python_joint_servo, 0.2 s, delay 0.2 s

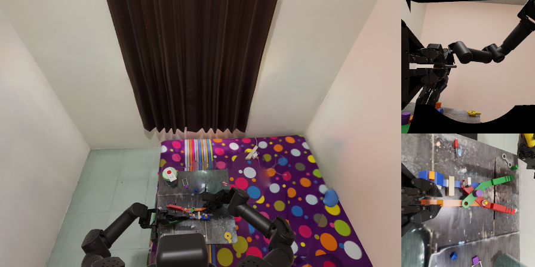R joints -45 -46 64 -97 -10 31 57, 437 -102 38, -3 50 -87, 100 5 0, 16. L joints -35 38 -58 -70 -71 -58 49, 348 -1 170, 0 -98 19, -9 -19 -98, 10. Camera -40 -46 1335, 65 -2 -76, 0 -100 2
right.servo_j([-0.781, -0.811, 1.118, -1.693, -0.173, 0.533, 0.991])
right.gripper.move(0.016)
left.servo_j([-0.603, 0.659, -1.007, -1.230, -1.238, -1.016, 0.849])
left.gripper.move(0.010)

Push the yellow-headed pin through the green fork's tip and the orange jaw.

right.gripper.move(0.000)
left.servo_j([-0.836, 0.647, -1.067, -1.297, -1.576, -0.983, 0.885])
left.gripper.move(0.000)
